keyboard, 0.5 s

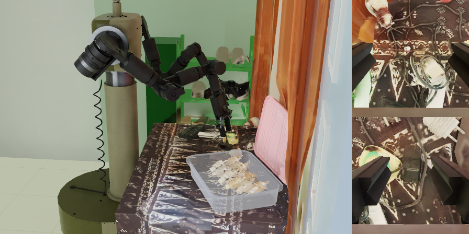R 244 769 1899, 26 97 2, -52 16 -84, 46. L 272 697 2114, 51 86 -5, -9 0 -100, 78. Base. Camera 864, 0 34 94, 100 0 0

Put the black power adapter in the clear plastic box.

R> d20 f50 s11 i4 e5 j4
